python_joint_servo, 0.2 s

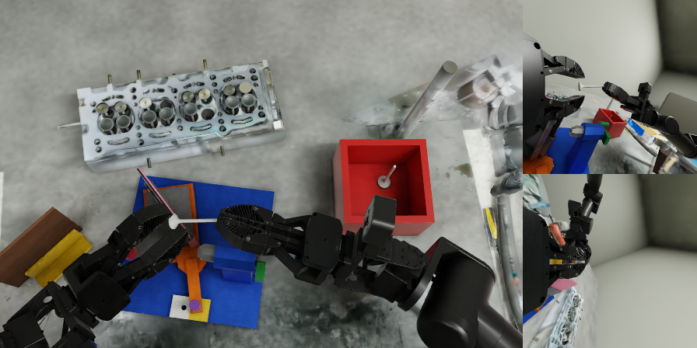R joints 4 -41 24 -137 -56 15 19, 337 48 268, 36 93 13, 89 -30 -34, 5. L joints -111 98 -147 -135 -11 -18 22, 348 128 237, 61 -79 1, -37 -30 -88, 43. Camera 156 16 993, 32 -3 -95, -9 -100 0
right.servo_j([0.072, -0.717, 0.410, -2.390, -0.980, 0.268, 0.328])
right.gripper.move(0.005)
left.servo_j([-1.931, 1.715, -2.574, -2.349, -0.186, -0.314, 0.382])
left.gripper.move(0.043)

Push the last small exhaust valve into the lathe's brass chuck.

right.gripper.move(0.000)
left.servo_j([-1.930, 1.719, -2.573, -2.352, -0.188, -0.314, 0.380])
left.gripper.move(0.000)
